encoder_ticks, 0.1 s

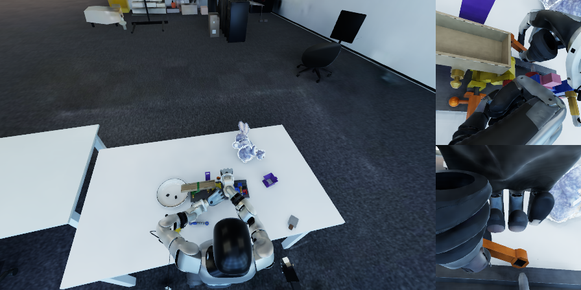R joints -67 -5 42 49 -56 32 42, 439 -23 54, 0 9 -100, -100 -5 0, 9, tips 8 -85 131, 7 -107 130, 13 -77 86, 27 -80 86, 39 -82 70. L joints -49 47 -80 -2 74 23 22, 347 4 68, 71 -31 -63, 5 -87 50, 16, tips 9 78 132, 5 107 131, 10 78 86, 25 81 82, 38 84 71. Camera -129 50 1011, 66 -4 -75, -4 -100 2
1282,1994,2523,2605,1415,2417,2528,9,8,-85,131,7,-107,130,13,-77,86,27,-80,86,39,-82,70,1491,2579,1141,2030,2889,2315,2299,16,9,78,132,5,107,131,10,78,86,25,81,82,38,84,71

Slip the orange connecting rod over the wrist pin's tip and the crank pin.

1285,1992,2525,2604,1411,2421,2529,0,8,-85,131,7,-107,130,13,-77,86,28,-80,86,39,-82,70,1491,2579,1141,2030,2889,2315,2299,0,9,78,132,5,107,131,10,78,85,25,81,82,38,84,71
